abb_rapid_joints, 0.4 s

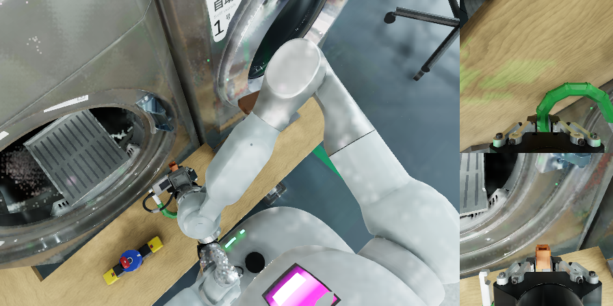R joints 32 78 -88 111 142 34 76, 475 4 354, 62 -8 -78, -18 -98 -4, 24. L joints 25 -48 75 -117 133 -17 68, 381 26 267, 83 -25 -50, 48 79 39, 18. Camera 203 13 1180, 23 -20 -95, -66 -75 0
T_ROB_R: MoveAbsJ [31.5,77.6,-88.2,111.0,142.4,34.5,76.3], vmax, fine, tool0;
T_ROB_R: g_MoveTo 24.0;
T_ROB_L: MoveAbsJ [25.1,-47.9,75.3,-117.5,133.2,-16.7,67.5], vmax, fine, tool0;
T_ROB_L: g_MoveTo 17.9;

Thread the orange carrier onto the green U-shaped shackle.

T_ROB_R: MoveAbsJ [29.5,78.6,-88.8,112.1,142.9,35.1,76.4], vmax, fine, tool0;
T_ROB_R: g_MoveTo 8.1;
T_ROB_L: MoveAbsJ [24.8,-48.1,74.9,-117.3,133.5,-16.5,67.4], vmax, fine, tool0;
T_ROB_L: g_MoveTo 2.0;
